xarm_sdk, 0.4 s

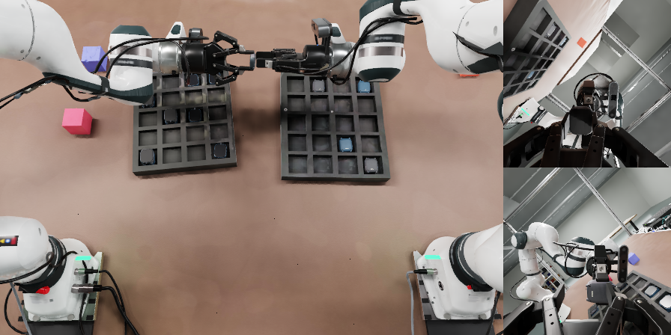R 475 -7 277, 2 100 2, 77 0 -64, 68. L 490 15 252, -6 -100 0, 64 -4 77, 38. Camera -91 3 1028, 34 1 -94, 0 -100 -1
right.set_servo_cartesian([474.5, -7.4, 277.3, -88.1, -50.3, -2.3])
right.set_gripper_position(642)
left.set_servo_cartesian([490.1, 15.0, 252.4, 90.2, 39.9, -3.4])
left.set_gripper_position(359)

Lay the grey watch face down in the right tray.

right.set_servo_cartesian([493.0, -4.1, 251.3, -90.2, -49.9, -3.1])
left.set_servo_cartesian([492.8, 10.6, 249.8, 89.7, 40.0, -3.5])
left.set_gripper_position(4)
